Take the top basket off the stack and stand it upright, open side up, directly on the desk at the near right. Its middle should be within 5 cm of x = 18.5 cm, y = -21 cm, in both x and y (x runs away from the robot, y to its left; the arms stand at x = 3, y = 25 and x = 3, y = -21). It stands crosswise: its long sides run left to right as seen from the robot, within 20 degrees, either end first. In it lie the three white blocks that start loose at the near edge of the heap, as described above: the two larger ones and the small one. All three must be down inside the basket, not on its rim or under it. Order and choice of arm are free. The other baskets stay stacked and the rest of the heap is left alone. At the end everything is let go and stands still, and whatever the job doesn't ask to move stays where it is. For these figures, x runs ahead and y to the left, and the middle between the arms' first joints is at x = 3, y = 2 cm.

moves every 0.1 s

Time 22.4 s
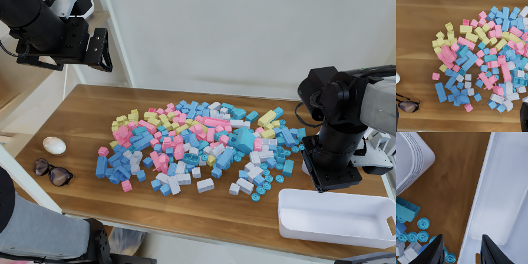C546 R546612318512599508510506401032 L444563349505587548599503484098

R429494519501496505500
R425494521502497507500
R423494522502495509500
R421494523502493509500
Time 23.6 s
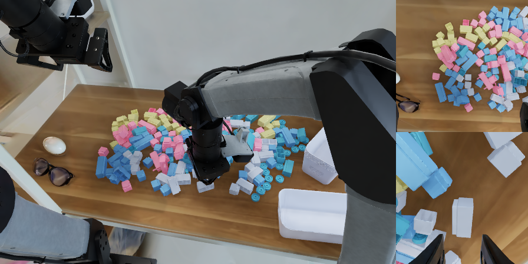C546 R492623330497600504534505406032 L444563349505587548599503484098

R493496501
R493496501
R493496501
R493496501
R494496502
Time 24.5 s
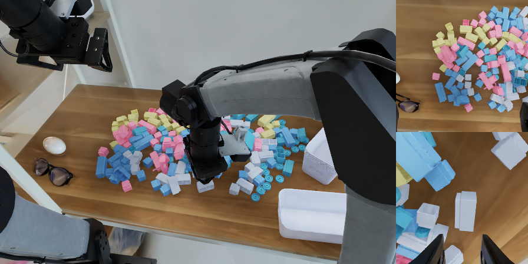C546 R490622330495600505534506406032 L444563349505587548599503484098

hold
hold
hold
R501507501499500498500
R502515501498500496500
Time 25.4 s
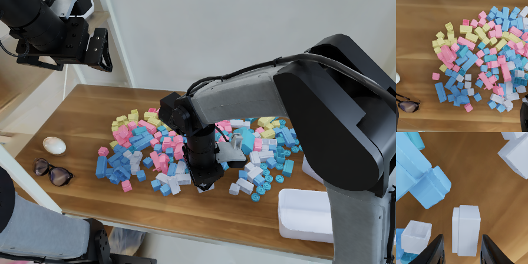C546 R490631330500600500534500406032 L444563349505587548599503484098

R504512500499500497500
R504505500
R504502500
R504501500
R504501500
R504501500
R504501500
R504501500
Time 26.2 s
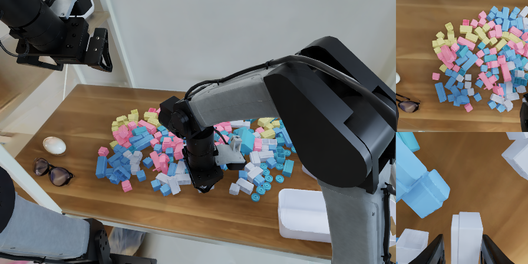C546 R490633330501600499534499406032 L444563349505587548599503484098

R504501500
R503501500
R503501499
R502501499
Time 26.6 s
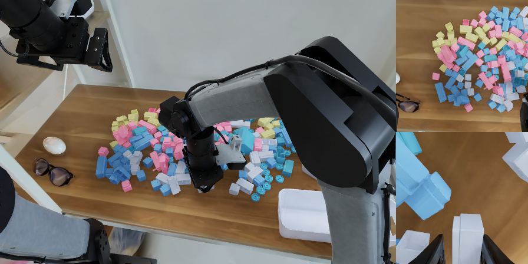C546 R490633331502600500534499406032 L444563349505587548599503484098

R502501499
R502501499
R502501499
R502501499
R502501499
R502501499
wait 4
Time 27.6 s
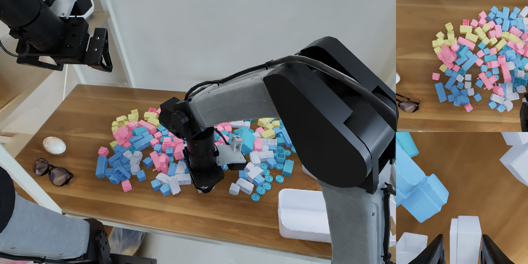C546 R490633330502600500534499406032 L444563349505587548599503484098

R500500500500500500478
R500500500500500500478
R499492501502500502488
R498484501504500503493
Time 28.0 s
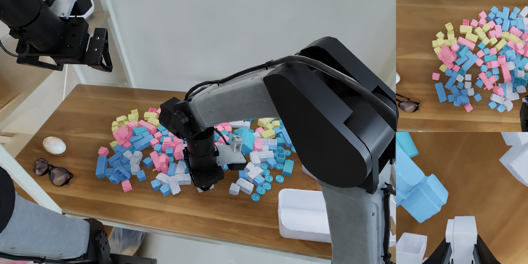C546 R491633330502600500534499406019 L444563349505587548599503484098

R497461503508500508493
R495439506514500513493
R505429505515499515490
R519431499513497512490
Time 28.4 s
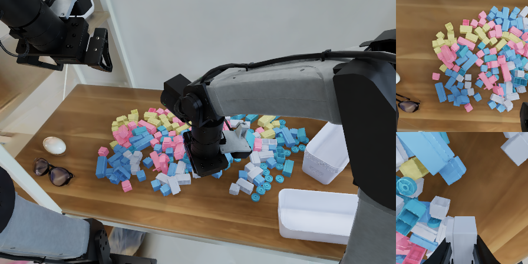C546 R491616331490599513533515407019 L444563349505587548599503484098

R542455486506485504504
R557474478501472499490
R565490468498455494493
R565496464498441493493
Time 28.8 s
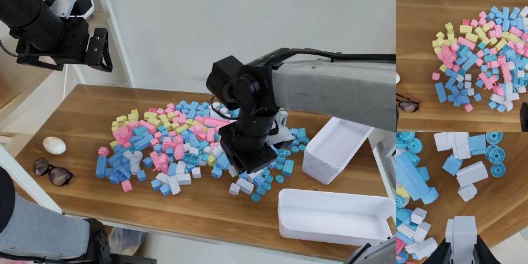C546 R513608322491599510554513417019 L444563349505587548599503484098

R564497464499437493493
R564497467501437493490
R563497469503438494490
R564498470504439493490
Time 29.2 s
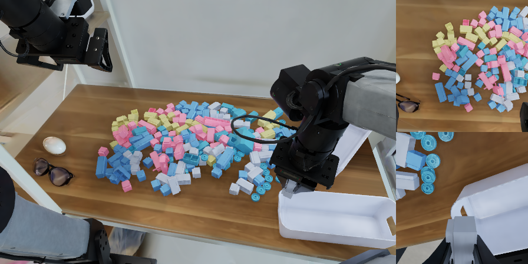C546 R540609308496600504590505456019 L444563349505587548599503484098

R553509476504446494490
R542520480503451494490
R523534486500462495490
R510541495500472497490
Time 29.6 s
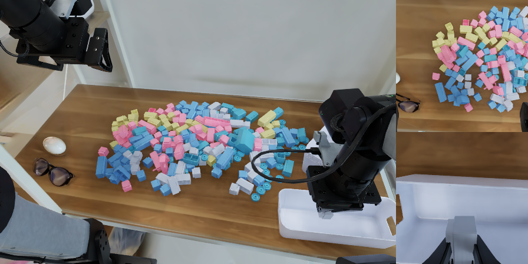C546 R555617301500600505600500496019 L444563349505587548599503484098

R503542498500483499490
R501541499499491500490
R500532502500495500490
R500524504502497501490
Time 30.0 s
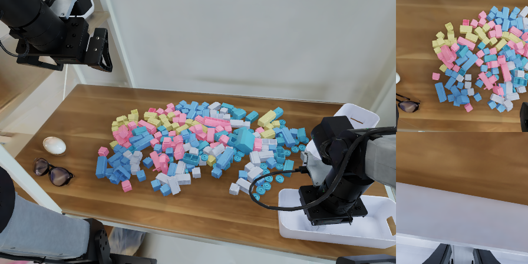C546 R556631302500600505600499507019 L444563349505587548599503484098

R500512503
R499504502
R499501502
R499500503
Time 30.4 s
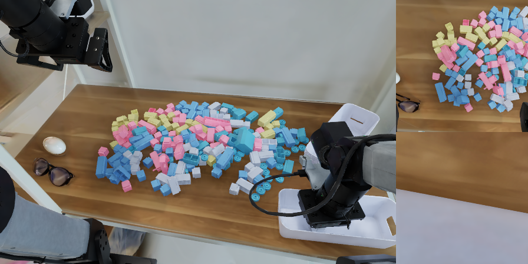C546 R556633302500600506600499508019 L444563349505587548599503484098

R499500503
R498499503
R498499502
R498499502
R499499502
hold
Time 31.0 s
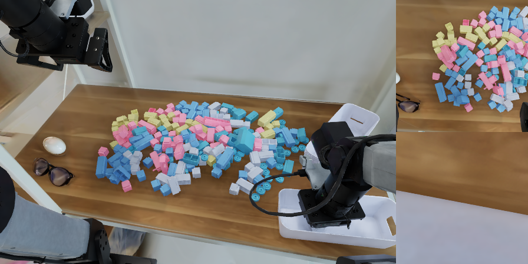C546 R557633302500600506600499508019 L444563349505587548599503484098

hold
hold
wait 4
R499499501500500500514
R499499501500500500513
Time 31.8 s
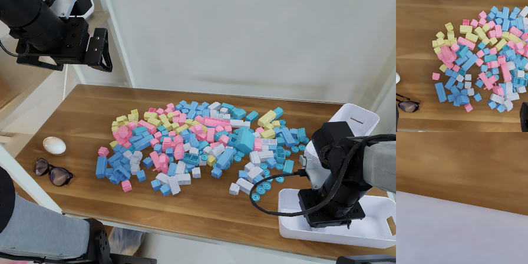C546 R557633302500600507600499508021 L444563349505587548599503484098

R499492505502500500510
R499484509504500500500
R499464516507500500500
R499447521509500500500
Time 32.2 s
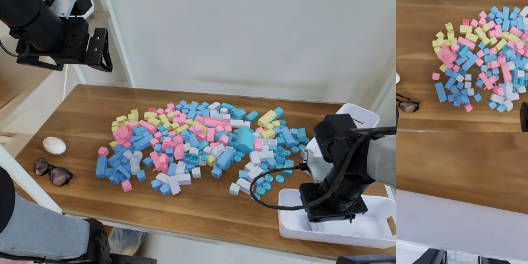C546 R556627304500600509600499508029 L444563349505587548599503484098

R494441517506501500500
R490444509502502501500
R476461509497509502508
R463474514495517502508
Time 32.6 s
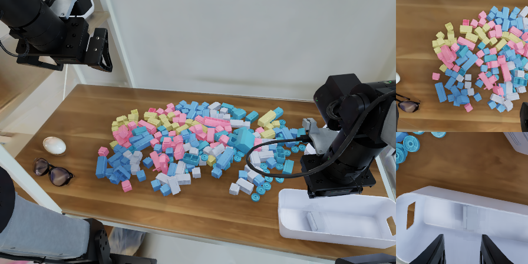C546 R552611308499599510600501507033 L444563349505587548599503484098

R451489524495531504511
R445496532496543504509
R444501536499548505511
R443504539501549505508
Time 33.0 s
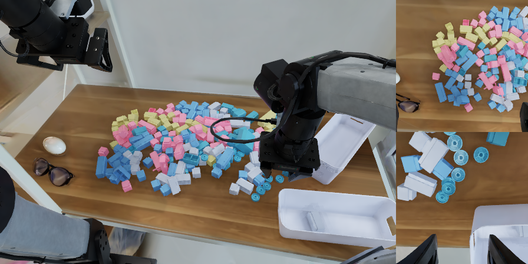C546 R532611319497600505597504475045 L444563349505587548599503484098

R456517529500542504506
R466529521499535502500
R480529512499525501500
R487524507500516500500
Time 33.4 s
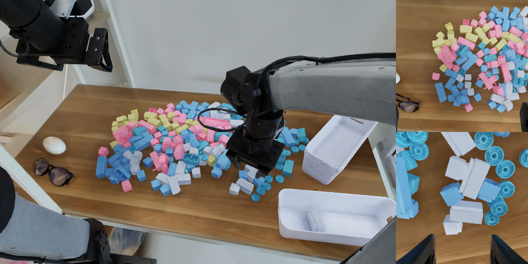C546 R518619328494600508584509447047 L444563349505587548599503484098

R495514501500510499500
R500511495499505498500
R502508493498503498500
R503507493498501497500
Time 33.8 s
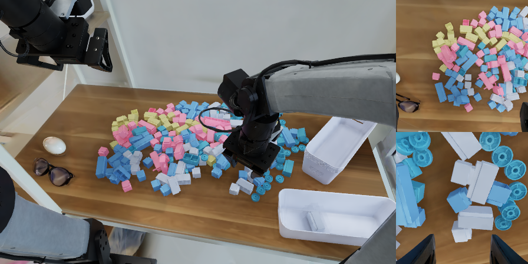C546 R517621329494599509581510442047 L444563349505587548599503484098

R502506494499501497500
R502506494499501497500
R503505495
R503503499
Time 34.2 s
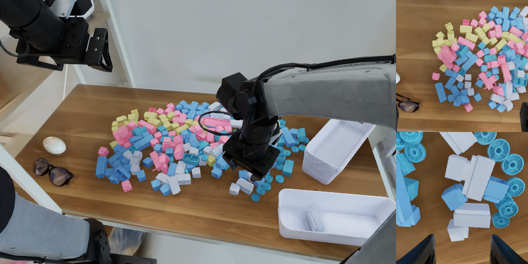C546 R517622327494600508581509442047 L444563349505587548599503484098

R503501500
hold
hold
hold
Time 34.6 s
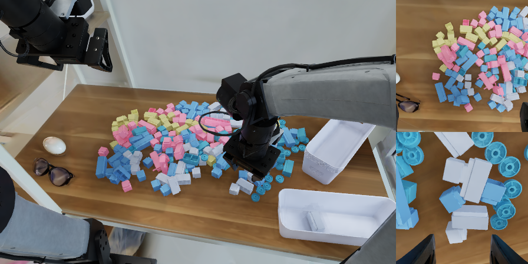C546 R517622328496600508581508441047 L444563349505587548599503484098

hold
hold
R501508499497499499500
R501515497495499497500
R502521497494499496500
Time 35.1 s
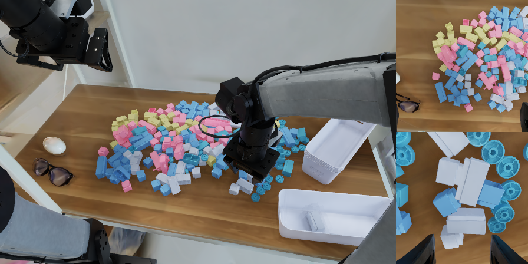C546 R518624327498600505581505441047 L444563349505587548599503484098

R501523498494499497500
R500521500495499497500
R500519500495499498500
R500510501
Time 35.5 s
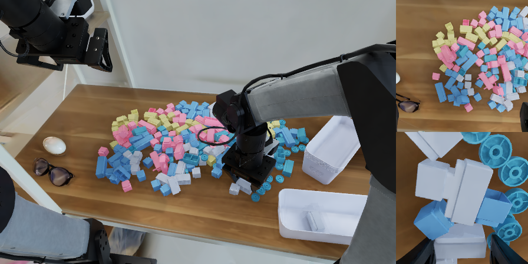C546 R518632326503600498581497441047 L444563349505587548599503484098

R499503502
R498499503
R499499503
R498499503
R499499503
R499499503
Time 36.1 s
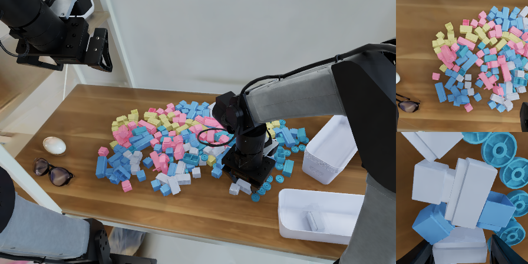C546 R518633326503600497581496442048 L444563349505587548599503484098

R499499502
R499499502
R499498502
R498498502
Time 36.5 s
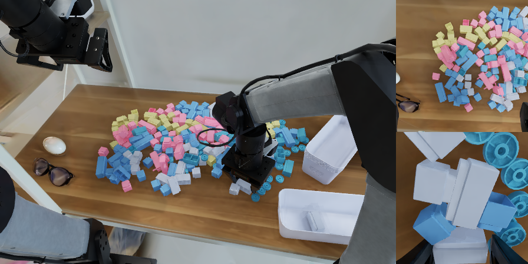C546 R518633327503600497582496442048 L444563349505587548599503484098

R498498502
R498498502
R498498502
R498498502
R499499501
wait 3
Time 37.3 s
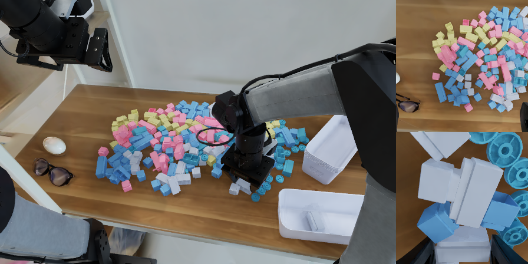C546 R518632327502600497582497442048 L444563349505587548599503484098

R500500500501501500482
R500500500501501500482
R499492501503501501489
R499484502505500503493
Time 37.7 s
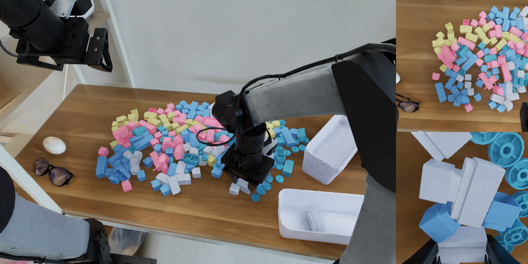C546 R517632327502600498582498442039 L444563349505587548599503484098

R498463505512501507493
R497443506519501510492
R509436500520502510490
R522441492517503508490
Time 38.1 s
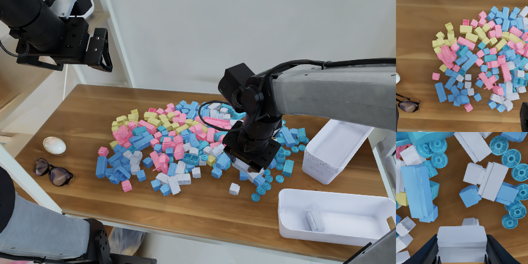C546 R517614330490598520580520443039 L444563349505587548599503484098

R545465478507502502490
R560484469500498497490
R568501459494490493490
R568507454491483492490
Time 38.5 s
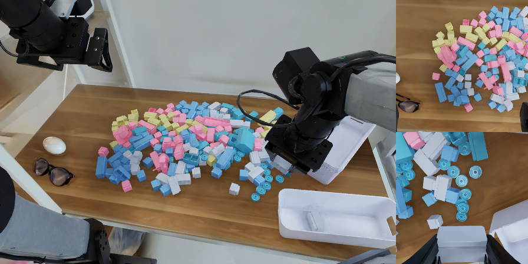C546 R534606322492597521577520440039 L444563349505587548599503484098

R566508455492480492490
R564508458493480492490
R562508460493479492490
R561508459493478492490
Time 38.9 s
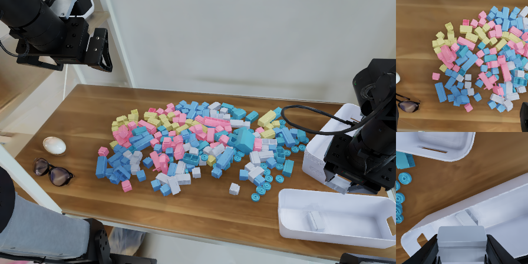C546 R562607308499599513584508446039 L444563349505587548599503484098

R548518464493478494490
R534528468493477496490
R517541476493479498490
R507548485494483498490
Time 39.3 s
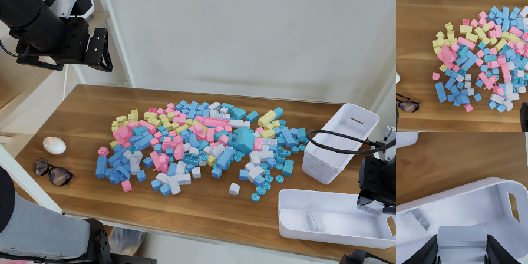C546 R574615301502600509591502459039 L444563349505587548599503484098

R500550488494488499490
R498548489495493500490
R499538492497497500490
R500530493498498500490
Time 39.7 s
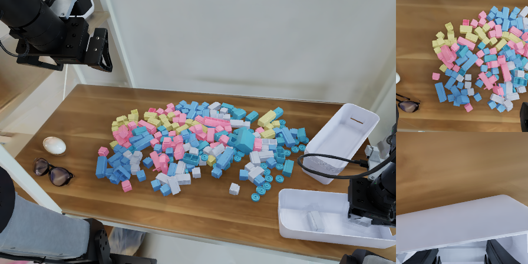C546 R575629301502600509594501466039 L444563349505587548599503484098

R499519492
R497512490497499500490
R497508491497500500490
R498507492
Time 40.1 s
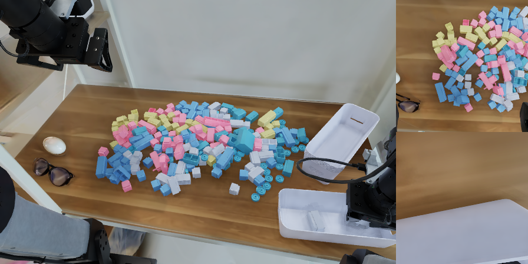C546 R576631301502600509594501466039 L444563349505587548599503484098

R498507492
R498506492
R498505493
R499503496
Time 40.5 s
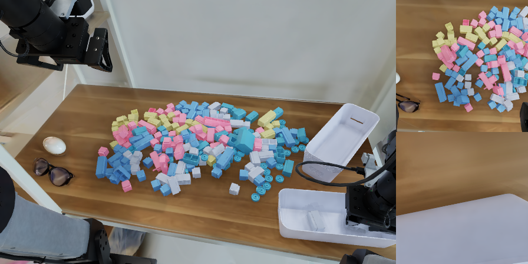C546 R575632300502600507594500466039 L444563349505587548599503484098

R500501498
hold
hold
R500500500500500500514
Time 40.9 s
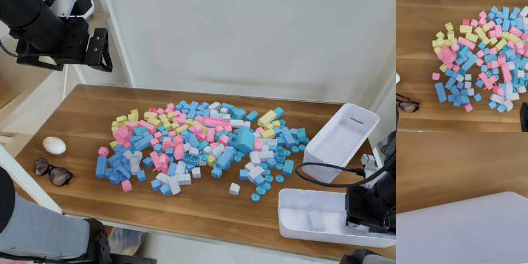C546 R575632299502600506594500466040 L444563349505587548599503484098

R500499500500500500513
R502491504502500499509
R504482509504500498500
R508460515507500496500
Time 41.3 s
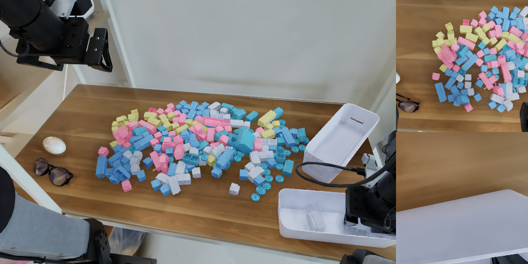C546 R575630299502600506594500466048 L444563349505587548599503484098

R512441522509500495500
R500437521507498497500
R483443513503496500500
R458464511499495503500
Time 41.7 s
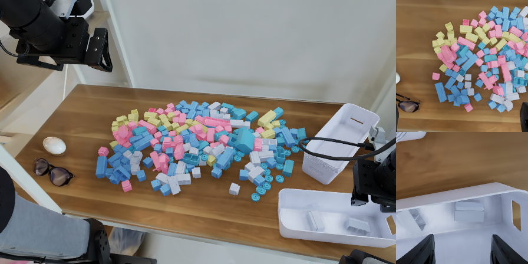C546 R574615302503600508595500470048 L444563349505587548599503484098

R443479516499497503500
R433491521499504504494
R431495525500512504494
R430496529501517504492
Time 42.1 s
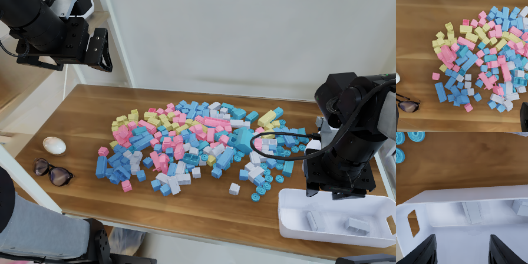C546 R550612308499600505598502481044 L444563349505587548599503484098

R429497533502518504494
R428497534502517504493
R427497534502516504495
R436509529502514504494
